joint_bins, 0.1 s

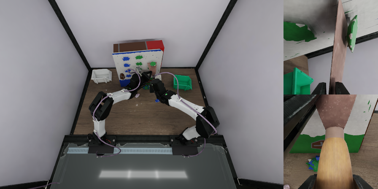R joints 40 84 61 -9 28 18, 379 -92 227, 87 11 -49, 12 -99 -1, 28. L joints -39 112 73 36 0 -71, 458 -62 261, 78 -63 -4, -18 -28 94, 7. Camera -168 0 958, 52 1 -85, 0 -100 -1

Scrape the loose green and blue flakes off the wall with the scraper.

131 127 117 138 131 129 0 127 129 119 138 127 128 12
